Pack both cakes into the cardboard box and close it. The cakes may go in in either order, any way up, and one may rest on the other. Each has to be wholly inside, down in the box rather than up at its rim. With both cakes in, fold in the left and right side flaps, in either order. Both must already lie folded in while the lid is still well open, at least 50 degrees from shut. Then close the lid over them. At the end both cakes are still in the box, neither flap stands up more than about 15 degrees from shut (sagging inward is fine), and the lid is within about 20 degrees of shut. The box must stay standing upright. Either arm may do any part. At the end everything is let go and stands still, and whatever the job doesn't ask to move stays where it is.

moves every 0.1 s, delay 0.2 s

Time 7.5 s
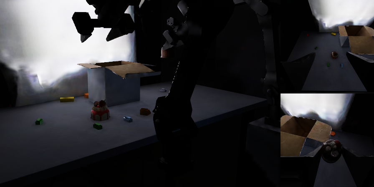C513 R532524574441568543559501581046 L466510476451565558577501564085

R501498500
hold
hold
hold
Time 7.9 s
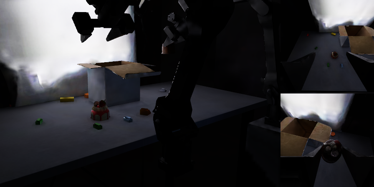C513 R533521574441568543559501581046 L466510476451565558577501564085

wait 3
R494500502501500500500
R477498506503501499500
R454497509506503500500
R435497509509505501500
R423499503511505503500
R417500494511505504500
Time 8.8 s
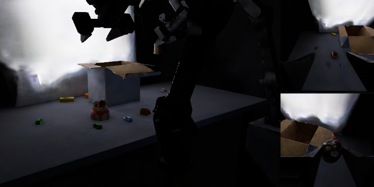C513 R520521576442566548561496579047 L466510476451565558577501564085

R420502484510506506500
R430504478509506507500
R446505477507504506500
R468504484504502504500
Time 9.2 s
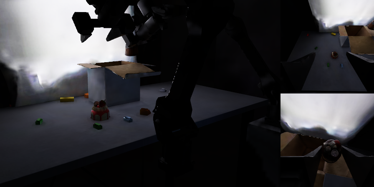C513 R488523572443555561566487574047 L466510476451565558577501564085

R489500495
R498499501
hold
hold
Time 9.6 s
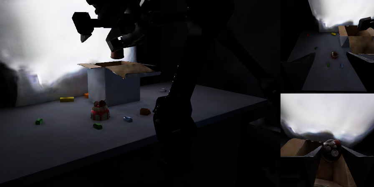C513 R476525567442549565569486571047 L466510476451565558577501564085

hold
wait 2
R499505502
R498510504499501499500
R498513505
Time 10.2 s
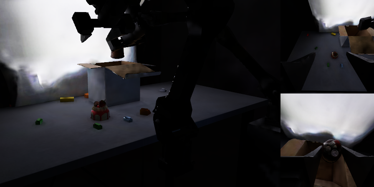C513 R476524567442548566569486571047 L466510476451565558577501564085

R498512505
R499507502
R499507502499501499500
R499508503
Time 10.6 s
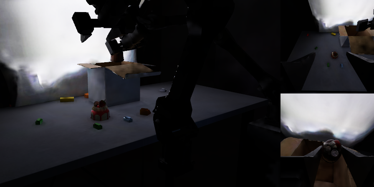C513 R476529569443550566570486570047 L466510476451565558577501564085

R499507503
R499507503
R499507503
R499507503
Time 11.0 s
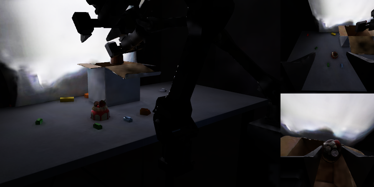C513 R475531570444551566570486570047 L466510476451565558577501564085

R499507502499501499500
R499505502
R500504502
R500503502
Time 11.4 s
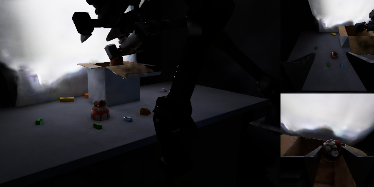C513 R475534571445551566570486570047 L466510476451565558577501564085

R500505502
R499505502
R500504502
R500504501
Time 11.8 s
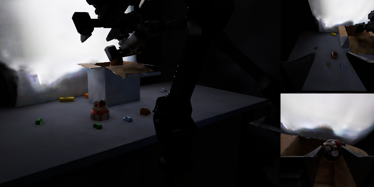C513 R475536571445551566571486570047 L466510476451565558577501564085

R499504501
R499504502
R499503502
R500504502
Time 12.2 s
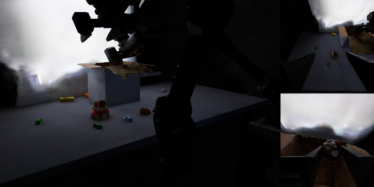C513 R475537572445551566571486570047 L466510476451565558577501564085

R500504501499500499500
R500502501
hold
hold
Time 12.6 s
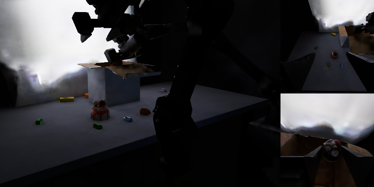C513 R475539573445552566571486570047 L466510476451565558577501564085

hold
hold
R500501500500500500517
R500500500500500500517
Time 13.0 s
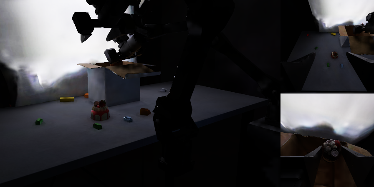C513 R475539573446552565571486570047 L466510476451565558577501564085

R500500500500501500510
hold
hold
hold
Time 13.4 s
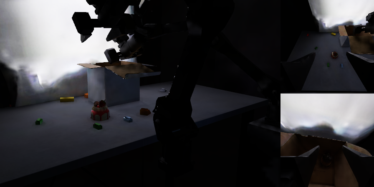C513 R475539573446552566571486569063 L466510476451565558577501564085

hold
hold
hold
R501496498501500500523
R502490497501500501523
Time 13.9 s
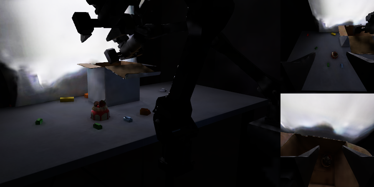C513 R475539573446552566571486569063 L466510476451565558577501564085

R501488495501499501512
R502486495
R502488495
R502488494
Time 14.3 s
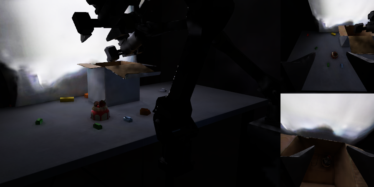C513 R475535571445551566571487569087 L466510476451565558577501564085

R501492497
R500497499
hold
hold
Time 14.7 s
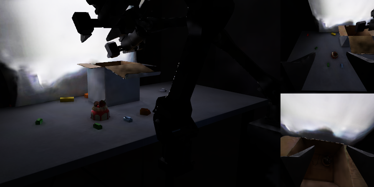C513 R475531570445551566571487569087 L466510476451565558577501564085

R503499502
R512496507499499499500
R524494512498499499500
R537490517497498499500
R547490519496498498500
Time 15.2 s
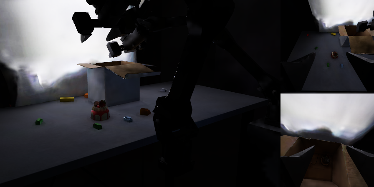C513 R479531572445552565570487570087 L466510476451565558577501564085

R556490517496499498500
R563492513495499498500
R568495508494498498500
R568497501494498499500
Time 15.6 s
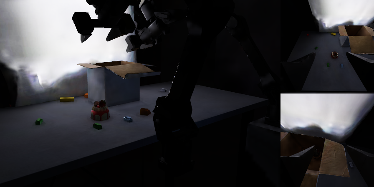C513 R499526579445557561569490571087 L466510476451565558577501564085

R566501495495498500500
R561504490495498501500
R553506487496498501500
R543506487496499501500
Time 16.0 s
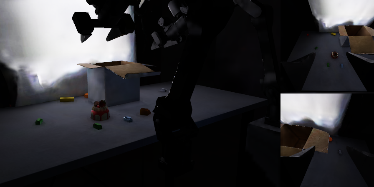C513 R526524579444562556568496573087 L466510476451565558577501564085

R531505488
R519503493
R507501496
hold
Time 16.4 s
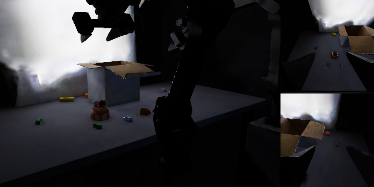C513 R542526575443563552568501574087 L466510476451565558577501564085

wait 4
L499502502
L497509508500502500500
L494518515500504500500
L492528521500505500500
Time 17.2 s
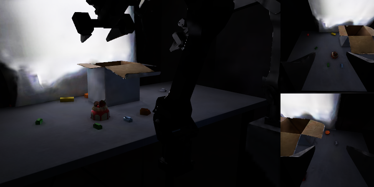C513 R543526574443563552568501574087 L466511476451565558577501564085

L491536526500506500500
L492542527500508501500
L495547526500509501500
L498550523500509501500
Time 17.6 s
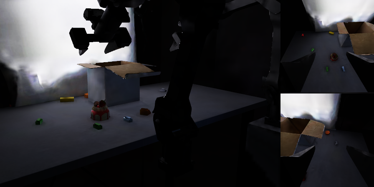C513 R543526574442563552568501574087 L463523485456565562582501558085

L500550520501508500500
L503549515501508500500
L506545511501508501500
L507539507501507501500
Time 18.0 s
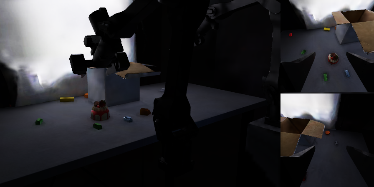C513 R543526574442563552568501574087 L462543493463564567588500548085

L507532504500506501500
L506524502500505500500
L504514501501503500500
L502505501
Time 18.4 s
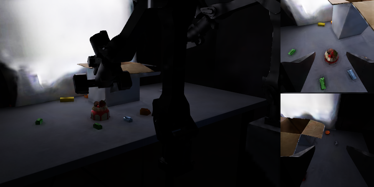C513 R543526574442563552568501574086 L465557496469563571592501539085

hold
hold
hold
hold
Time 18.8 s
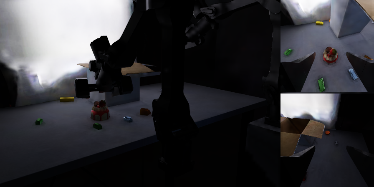C513 R543526574442563552567501574086 L466560496471563572593500537085

hold
L499505502
L499509504
L499507503
L499506503499500500496
L500507504
L499507504
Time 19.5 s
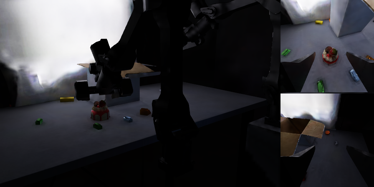C513 R543526574442563552567500574086 L466562497471563572593501537084

L499506504
L499506503
L499506503
L499504503
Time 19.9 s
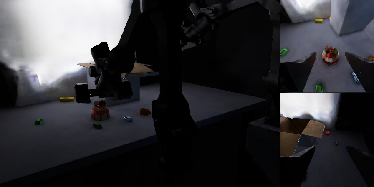C513 R543526574442563552567500574086 L465565499471563572593501537080

L499504503500501500496
L499504503
L499504502
L500503502
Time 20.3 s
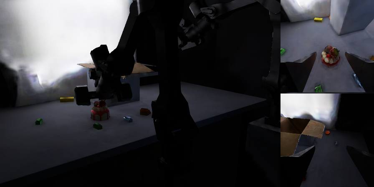C513 R543526574442563552567500574086 L465567500471564572593501537076

L500503502
L500503502
L500503502
L499503502
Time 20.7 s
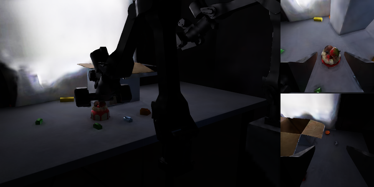C513 R543526574442563552567500574086 L465569500471563572593501537074

L499504502
L499504502
L499504503
L500502502
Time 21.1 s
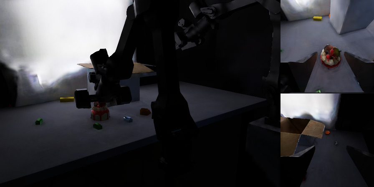C513 R543526574442563552567500574086 L465570501472563572593501536074

L500500502501500500495
L500500501501500500495
L500500500500500500490
L500500500500500500490
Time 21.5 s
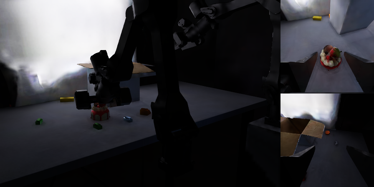C513 R543526574442563552567500574086 L464571502471563572593501536069

L500500500500500500490
L500499500500500500490
L500500500500500500495
L500499500500500500490
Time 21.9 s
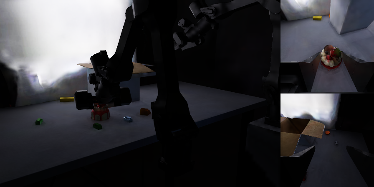C513 R543526574442563552567500574086 L464571502471563572593501536055

L500500500500500500490
L500500500500500500495
L500500500500500500490
L500500500500500500495
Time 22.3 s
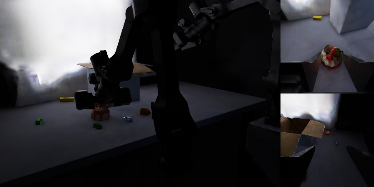C513 R543526574442563552567500574086 L464571502471563572593501536050

L500500500500500500495
L500500500500500500495
L500500500500500500505
hold
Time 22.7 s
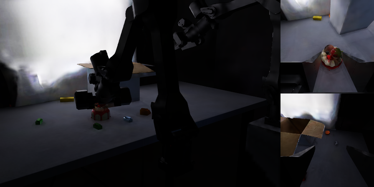C513 R543526574442563552567500574086 L464571502471563572593501536049

hold
L499498500
L494492502
L488483503499498500500
L483473503499496500500
L479466501499496500500
L477459499499496500500
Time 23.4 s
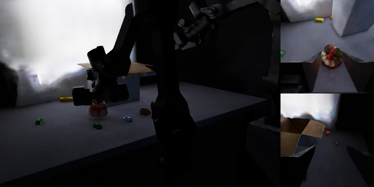C513 R543526574442563552567500574086 L461567503471564571593500538049

L478453496498495499500
L481449491498495499500
L484448487498495499500
L487448484499495500500
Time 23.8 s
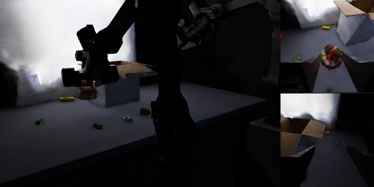C513 R543526574442563552567500574086 L452550502467566568590501544049

L491451481499495499500
L495456481499496499500
L497463482499496500500
L499473486499497500500
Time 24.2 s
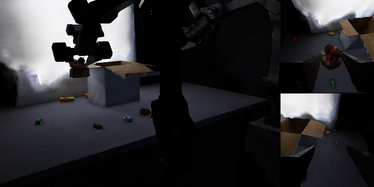C513 R543526574442563552567500574086 L447530496463567564587500550049

L500484491
L501493496
hold
hold
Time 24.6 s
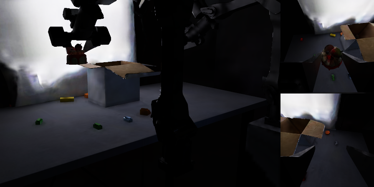C513 R543526574442563552567500574086 L447520491461568562585501553049

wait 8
L500499505
L498496520502500499500
L499492540505501498500
L503490558508501497500
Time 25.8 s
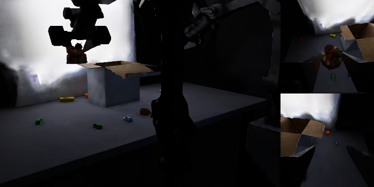C513 R543526574442563552567500574086 L447520493461568562585501552049

L508491573509502496500
L515493583510502495500
L525496588511503494500
L535501588512503493500
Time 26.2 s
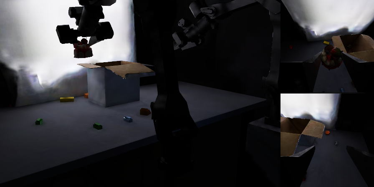C513 R543526574442563552567500574086 L449517518466563570586492550049

L542505583511503492500
L545507573510503493500
L544507560509503493500
L536507544507502494500
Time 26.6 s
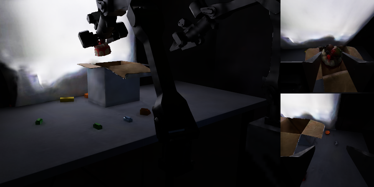C513 R543526574442563552567500574086 L463519552474555580586476544049

L521505525504501496500
L508503510
L500500502
hold
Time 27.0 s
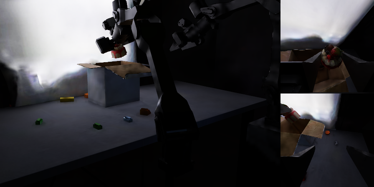C513 R543526574442563552567500574086 L475522567479550584586467540049

hold
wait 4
L500504502499499500500
L501509504
L501512504499499500500
